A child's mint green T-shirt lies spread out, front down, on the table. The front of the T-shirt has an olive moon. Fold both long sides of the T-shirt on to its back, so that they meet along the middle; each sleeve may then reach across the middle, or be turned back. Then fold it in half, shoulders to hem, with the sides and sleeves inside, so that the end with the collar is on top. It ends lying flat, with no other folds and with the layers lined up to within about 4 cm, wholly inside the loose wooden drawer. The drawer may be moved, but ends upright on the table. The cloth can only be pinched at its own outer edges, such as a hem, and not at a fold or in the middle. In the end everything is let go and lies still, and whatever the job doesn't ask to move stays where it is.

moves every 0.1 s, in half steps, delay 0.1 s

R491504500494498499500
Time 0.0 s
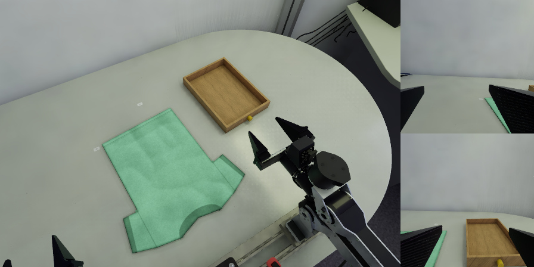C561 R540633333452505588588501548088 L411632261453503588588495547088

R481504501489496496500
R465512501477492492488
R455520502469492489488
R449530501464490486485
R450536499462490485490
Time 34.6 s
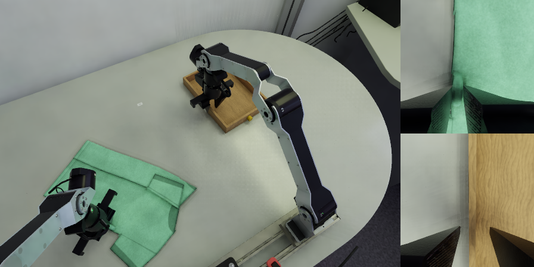C561 R510678378500600501584500554039 L430684278499600500537500593012

R499520495
R499514495498500499461
R499508495498500499461
R498504496500500500475
R499504497500500500492
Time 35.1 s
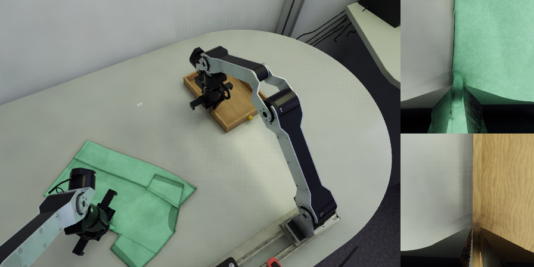C561 R509681377499600500584500554008 L430684278499600500537500593012

R499504497500500500492
R501504498498500499492
R501504498
R501504498
R501504498
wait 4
R498498496500508500492 L513492498500494500490
R496494495500514500492 L525482493500486500490
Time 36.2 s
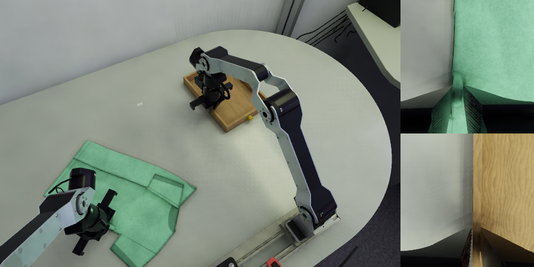C561 R509681377499600500584500554008 L431684278499600500536500593012

R491488492500526500492 L550474494500478500490
R490482490500534500492 L566470494501472498490
R492482491500524500492 L553478496501484498490
R493480496502522501492 L556482499503484499490
R492480498502530501492 L566482501500472500490
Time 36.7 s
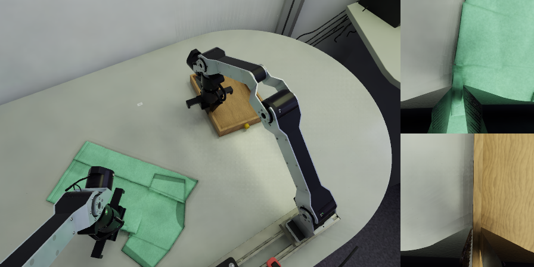C561 R508681375500600499594500535008 L441680276499600499516501599012

R494480499502524501492 L556484502500482500490
R493482501503522502492 L554474515503486499490
R494480503503528502492 L559466522503476499490
R494480503503522502492 L552470523503484499490
R495480504504522500492 L533460530502494501490
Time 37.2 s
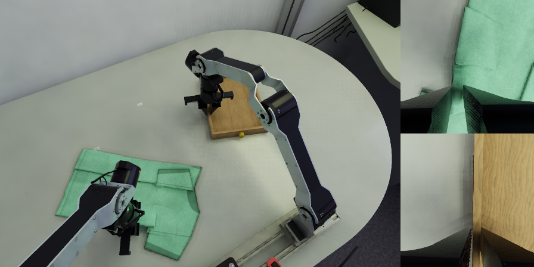C561 R507681374501600498599500512008 L454675278499600499493501600012

R495480504504526500492 L519446539500494500490
R497480505504524500492 L515440546503492499490
R500480509506526501492 L507442552504496500490
R500480509506528501492 L501444556
R502480508505524503492 L498454552
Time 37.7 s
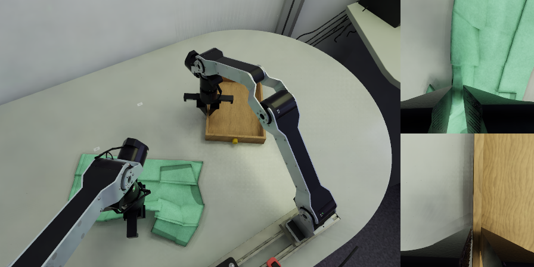C561 R507681374501600498600499491008 L458665285499600498488501599012

R505480507503528502492 L494464559
R508480509503536502492 L490470566
R507480508504522500492 L493482549
R509480508504522500492 L492496551
R514482508504534500492 L490506561498500499490
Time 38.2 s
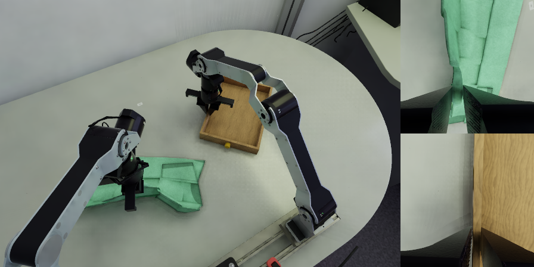C561 R508681374501600498594498465008 L458656299499600500488500599012

R519484511506538501492 L490524570496498500490
R524486511506540501492 L490540566
R527492509503540502492 L493560549494500499490
R528498507503538502492 L494570535492500498490
R525502505502530501492 L498570520494500499490
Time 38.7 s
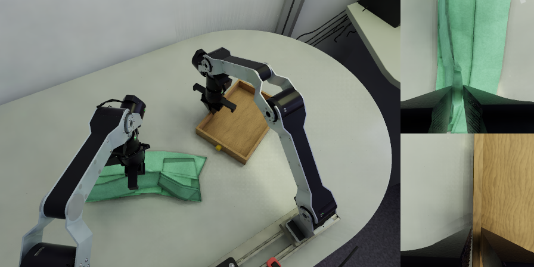C561 R512681375500600500577500437008 L456664312499600496488504599012

R521500503500522500492 L499568511496500500490
R513500501500512500492 L500556504
R509500500500506500492 L497564494491500500490
R507500499501504498527 L496560486488500500519
R507500499501504498527 L495558485487500502519
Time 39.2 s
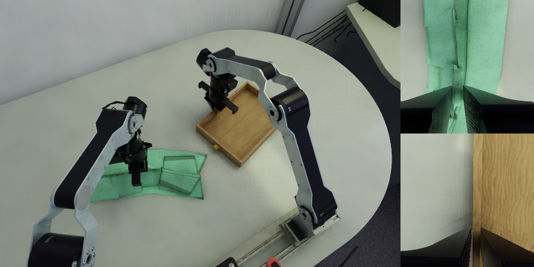C561 R514681375500600500570500428011 L456670316501600498488502599014

R504496500500502500520 L497546482487502502514
R500488504 L499508495
R500468504 L499478502
R498450503 L499464502
R497436505 L498454503
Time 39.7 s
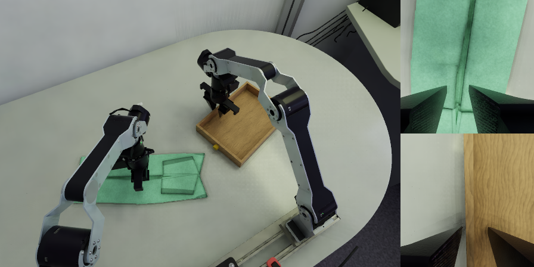C561 R516681374502600499569498427034 L456676313500600491488509599029

R496432507 L500452504
R497454505 L500468504
R496476507 L500484504
R498490503 L499492502
R499496502 L499494502
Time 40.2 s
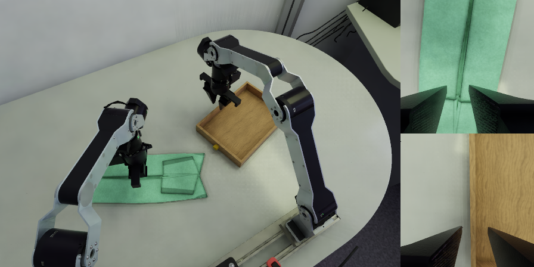C561 R515671375501600500569500427034 L456670313500600492488508599029

R500496500 L499494502
R500496500
R500496500
hold
R496498484500494500500
R493500468500486500500
R488500445500476500500
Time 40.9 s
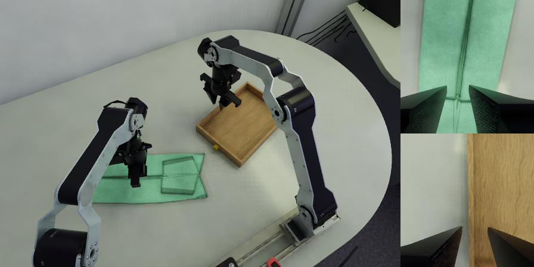C561 R515671374501600500570499428034 L455670314500600492488508599029

R482500427500468500500
R485500434500472500500
R488500433500472500500
R486500428500470500500
R487500430500472500500
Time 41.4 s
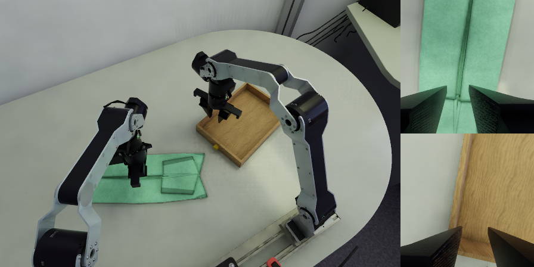C561 R512671360500600500584500445034 L455670314500600492489508599029

R487502430500470500500
R486502428500468500500
R488502433500472500500
R488502433501472498500
R488504429501468498500
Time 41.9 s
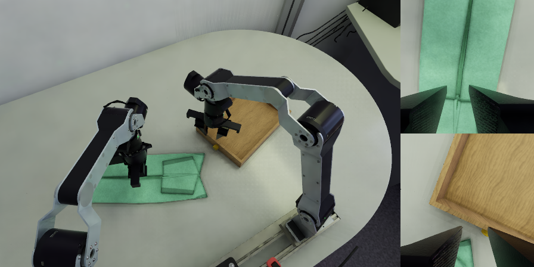C561 R509672344500600500594500466034 L455670314500600492489508599029

R488504433500470500500
R488504433500472500500
R485506429500468500500
R487506435500470500500
R489506434500472500500
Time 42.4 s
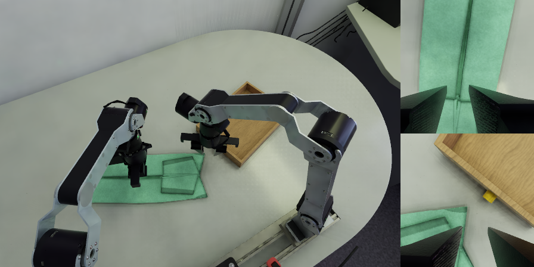C561 R505673328500600500599500490034 L455670314500600492488508599029

R488508429500468500500
R488508433500470500500
R491510444500474500500
R493512452502476501500
R493512457500480500500
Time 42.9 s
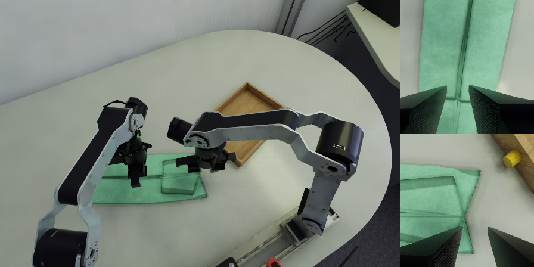C561 R502675314500600500599500511034 L455670314500600492488508599029

R495510465501484498500
R495508472500486500500
R497506480500488500500
R497504485500490500500
R496504484502490501500
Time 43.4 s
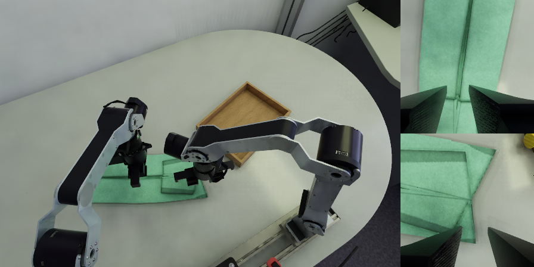C561 R501677308501600500598499521034 L455670314500600492488508599029

R497506482500490500500
R498508483500490500500
R497508485500492500500
R498506487500492500500
R499504493
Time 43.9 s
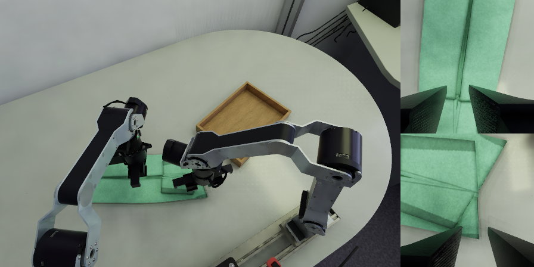C561 R500678304500600500597500526034 L455670314500600492488508599029

R500502496
R500502496
hold
hold
hold
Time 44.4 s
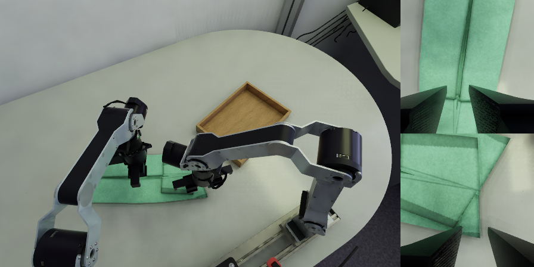C561 R500678304500600500596500528034 L455670314500600492488508599029

hold
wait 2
R503506499500500500492
R503510499500500500492
R504510500500498500495
R504512500500498500495
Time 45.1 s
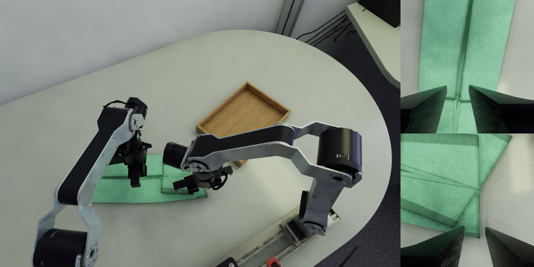C561 R500679303499600500596500529027 L455670314500600492488508599029

R505516499501500498495
R505514499
R503514499
R502514501
R502512501
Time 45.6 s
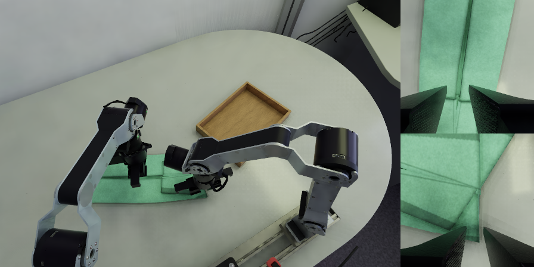C561 R501682303500600501596500530022 L455670314500600492488508599029

R503514499
R502516501
R500500500
R500500500500500500500
R500500500
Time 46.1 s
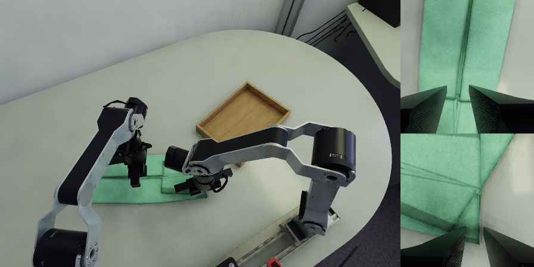C561 R501683303499600501595500530022 L455670314500600492488508599029

hold
hold
R500500500500500500478
R500500500500500500478
R503502499500500500488
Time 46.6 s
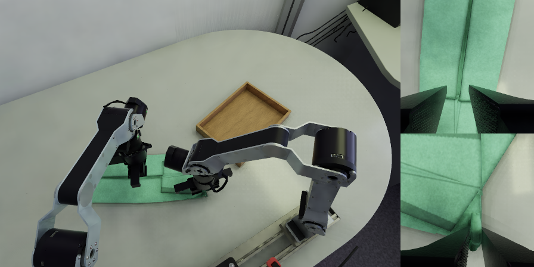C561 R501682303499600501595501530012 L455670314500600492488508599029

R503500499500500500488
R503500499500500500488
hold
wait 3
R504480509495498497490
R507462516490496497490
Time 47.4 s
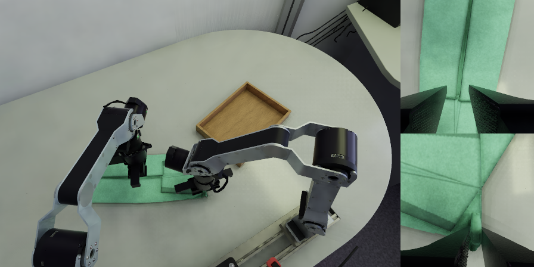C561 R501682303500600500595500531012 L455670314500600492488508599029

R513434542488490498490
R520412562484482500490
R526428572490484501490
R528452571496484502490
R534466565497482501490
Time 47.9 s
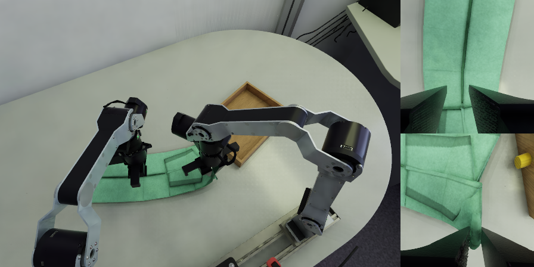C561 R508669313505599490589501546012 L455670314500600492488508599029

R521478544499492502490
R523486545502492501490
R537490553500482500490
R546490565500484500490
R533492547500492500490
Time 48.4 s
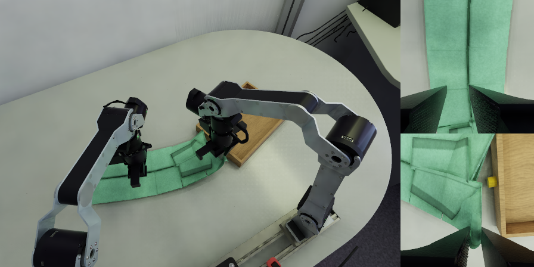C561 R516665325506599489580502560012 L455670314500600492488508599029

R534494545502494501490
R542496552502490501490
R552496562503492499490
R537496544
R535490543500498500490
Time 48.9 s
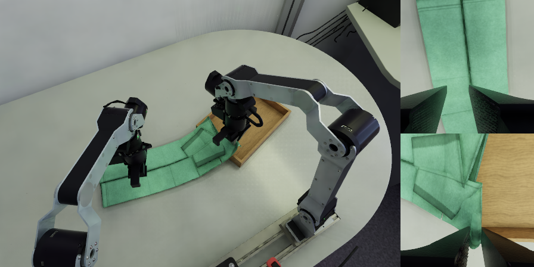C561 R526665337507599489574502568012 L455670314500600492488508599029

R543482550498494499490
R553478560501496498490
R537484544
R534480542500500500490
R540472546
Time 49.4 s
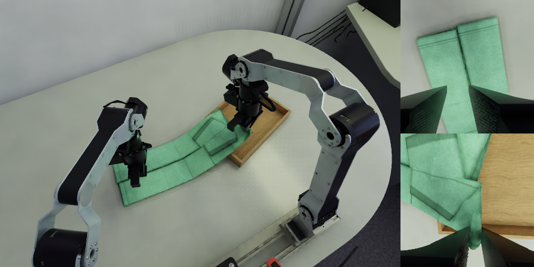C561 R536662346509599488570502572012 L455670314500600492488508599029

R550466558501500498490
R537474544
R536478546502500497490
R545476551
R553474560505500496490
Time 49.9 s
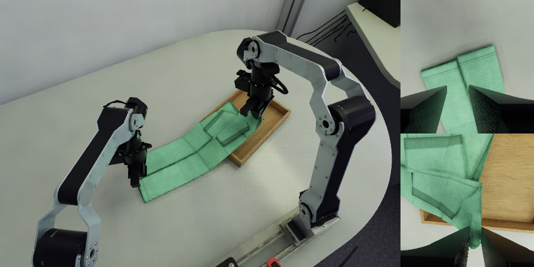C561 R545657354511599487567502574012 L455670314500600492488508599029

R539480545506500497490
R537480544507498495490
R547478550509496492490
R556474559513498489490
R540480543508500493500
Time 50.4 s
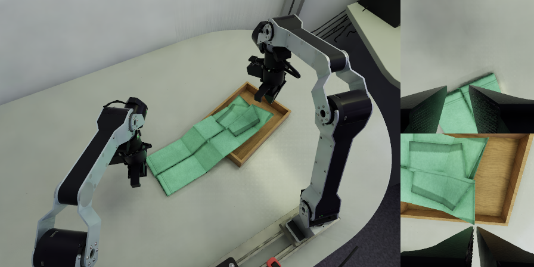C561 R556652366516598491564496576004 L455670314500600492488508599029

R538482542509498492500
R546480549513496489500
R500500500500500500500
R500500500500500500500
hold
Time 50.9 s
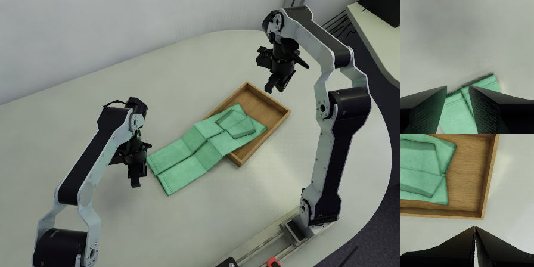C561 R564649373523597497562488578000 L455670314500600492488508599029

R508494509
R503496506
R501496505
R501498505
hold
